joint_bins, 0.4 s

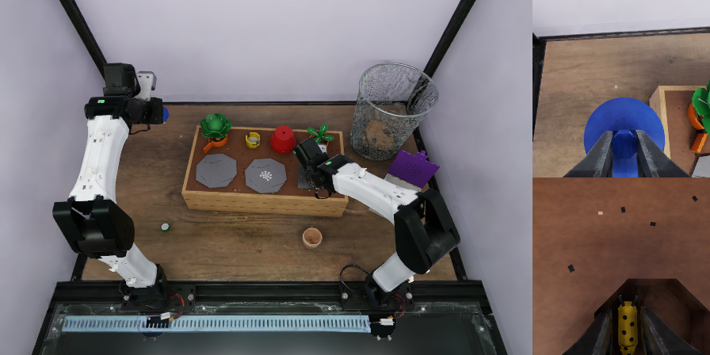R joints 34 90 62 -36 17 32, 331 -139 111, 50 -2 -86, -4 -100 -1, 18. L joints 2 96 100 -50 5 5, 450 317 288, 69 -5 -72, -6 -100 0, 15. Camera -177 4 938, 53 0 -85, -1 -100 0

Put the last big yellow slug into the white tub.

127 117 127 127 128 127 32 128 128 128 128 128 128 0
